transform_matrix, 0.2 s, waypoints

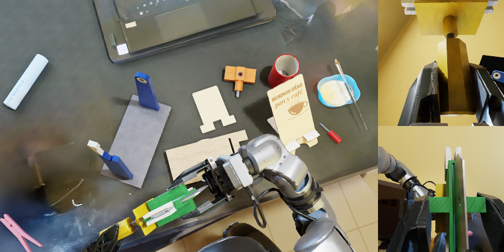R 182 3 297, -3 97 23, 98 -2 19, 44. L 202 111 239, 39 -78 50, 16 -47 -87, 26. Camera 96 35 979, 26 -15 -95, -49 -87 0
right matrix: -0.192 0.981 -0.028 0.182 -0.226 -0.016 0.974 0.003 0.955 0.193 0.225 0.297; gripper: 0.044
left matrix: -0.909 0.161 0.385 0.202 -0.414 -0.472 -0.778 0.111 0.057 -0.867 0.496 0.239; gripper: 0.026

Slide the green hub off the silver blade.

right matrix: -0.193 0.981 -0.029 0.180 -0.227 -0.016 0.974 -0.007 0.954 0.195 0.226 0.302; gripper: 0.000
left matrix: -0.909 0.160 0.385 0.202 -0.413 -0.474 -0.778 0.111 0.057 -0.866 0.497 0.239; gripper: 0.000
